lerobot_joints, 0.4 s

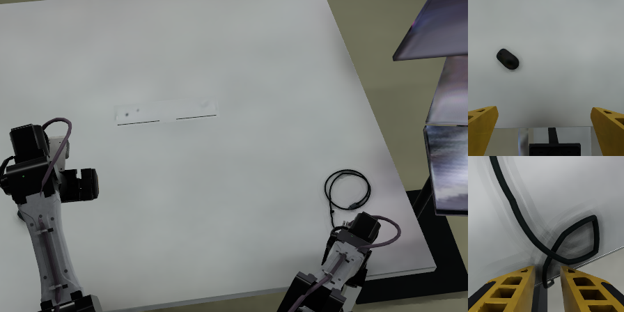R joints -40 56 22 -44 -2 -13, 129 -326 13, 19 -10 -98, -44 -90 0, 23. L joints 12 76 97 -84 7 11, 271 269 301, 47 -2 -88, -1 -100 1, 94. Camera -396 1 1326, 56 -7 -82, -13 -99 0
{"right_j1.pos": -39.9, "right_j2.pos": 56.4, "right_j3.pos": 22.3, "right_j4.pos": -43.9, "right_j5.pos": -2.4, "right_j6.pos": -13.3, "right_grip.pos": 24, "left_j1.pos": 12.0, "left_j2.pos": 76.1, "left_j3.pos": 96.6, "left_j4.pos": -83.7, "left_j5.pos": 6.8, "left_j6.pos": 11.4, "left_grip.pos": 100}

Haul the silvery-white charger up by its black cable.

{"right_j1.pos": -39.5, "right_j2.pos": 57.7, "right_j3.pos": 23.0, "right_j4.pos": -44.4, "right_j5.pos": -2.4, "right_j6.pos": -11.9, "right_grip.pos": 0, "left_j1.pos": 12.0, "left_j2.pos": 76.1, "left_j3.pos": 96.6, "left_j4.pos": -83.7, "left_j5.pos": 6.8, "left_j6.pos": 11.4, "left_grip.pos": 53}
